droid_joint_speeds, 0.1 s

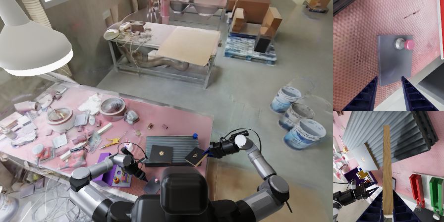R joints -47 -80 37 -84 -128 72 -54, 403 -247 242, 16 66 -73, -48 -60 -64, 13. L joints -59 72 -77 -99 113 52 101, 291 166 72, -14 -51 -85, -54 -68 50, 41. Camera -73 43 1234, 66 -3 -75, -2 -100 2

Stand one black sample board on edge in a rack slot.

[-0.89, 0.36, 0.35, 0.52, 0.40, 0.94, 0.36, 1.00, 0.00, 0.00, 0.00, 0.00, 0.00, 0.00, 0.00, 0.59]
